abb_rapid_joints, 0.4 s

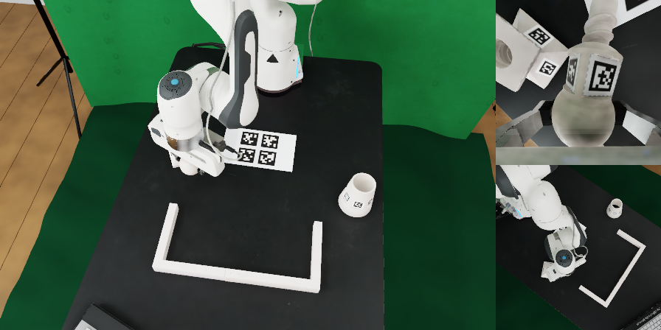R joints -13 18 -9 -149 12 168 36, 390 -179 74, 0 0 -100, 44 90 0, 58. Camera 961 39 941, -56 -7 -83, -12 99 0
MoveAbsJ [-12.7,18.4,-9.3,-148.9,12.5,168.1,36.3], vmax, fine, tool0;
g_MoveTo 57.9;

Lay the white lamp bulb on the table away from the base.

MoveAbsJ [5.3,14.2,-14.6,-155.6,17.0,170.0,72.4], vmax, fine, tool0;
g_MoveTo 51.8;
